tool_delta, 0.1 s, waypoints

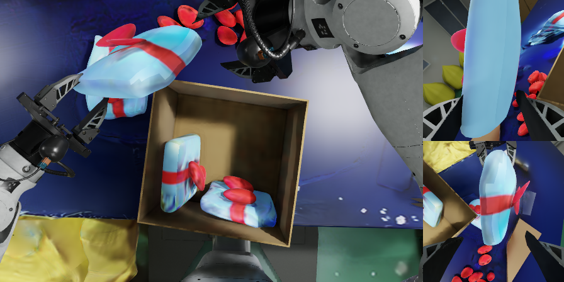R -34 577 133, -71 70 -1, -47 -46 75, 81. L -242 661 81, 60 29 74, 48 61 -63, 56. Camera 1098, -6 100 -2, 100 6 0

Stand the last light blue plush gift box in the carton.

R500500500500500501501 L518508528509509496459
